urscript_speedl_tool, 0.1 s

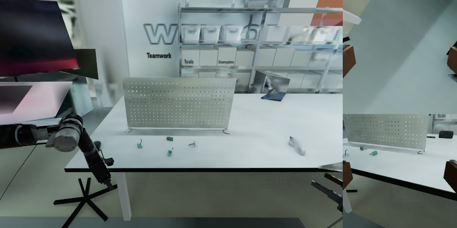R 517 439 403, -43 6 90, 90 1 43, 74. L -257 530 484, 16 98 13, 60 0 -80, 74. Base. Camera 606, 0 43 90, 100 -1 0

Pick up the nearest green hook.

speedl(in_tool([0.000, 0.000, 0.000, 0.00, 0.00, 0.00]), a=5) # right
rq_move(0) # right
speedl(in_tool([0.000, 0.000, 0.000, 0.00, 0.00, 0.00]), a=5) # left
rq_move(0) # left
set_base([0.051, -0.007, 0.00])
